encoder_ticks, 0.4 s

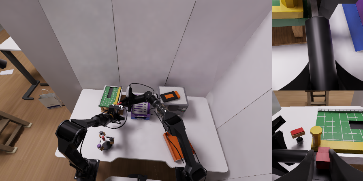R joints 31 147 -123 69 57 -97, 419 152 143, -5 91 -42, 100 6 0, 19. L joints -20 98 -37 10 -4 -25, 345 173 80, 56 -22 -80, -14 -98 17, 20. Camera -99 12 972, 62 4 -79, 8 -100 2
2400,3720,649,2836,2700,949,19,1815,3160,1621,2158,2007,1767,20

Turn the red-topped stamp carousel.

2407,3720,647,2838,2689,954,36,1813,3148,1612,2156,2034,1768,42
